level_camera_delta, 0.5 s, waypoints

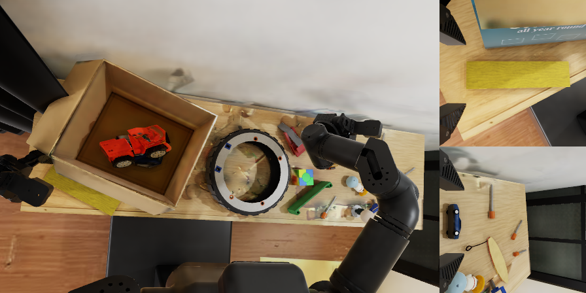R 796 929 80, 84 50 -20, -23 0 -97, 88. L -226 922 -17, 20 98 0, -50 10 -86, 82. Camera 1019, 28 96 7, 96 -28 0

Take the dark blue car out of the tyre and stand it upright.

R515506477504508537509 L500500500500500500499
